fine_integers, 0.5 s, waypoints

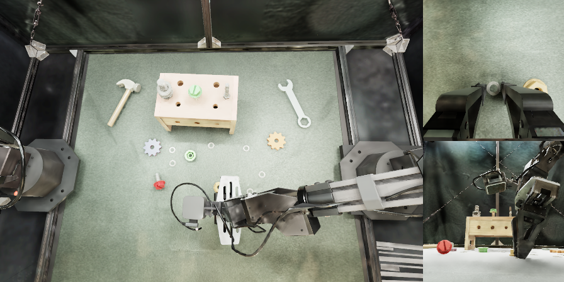R -85 -36 12, -3 33 -94, 100 1 -3, 18. L 0 335 260, -1 -20 -98, 100 -1 -1, 49. Camera -58 -45 645, 25 5 -97, 2 -100 -5
-8524,-3589,1195,-20234,-20306,-3049,1822,-37,33525,26002,21280,21131,-2212,4853

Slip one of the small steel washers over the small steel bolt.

-2689,-4176,10211,-23911,-16203,-2188,991,-61,33540,26006,21283,21123,-2219,4938
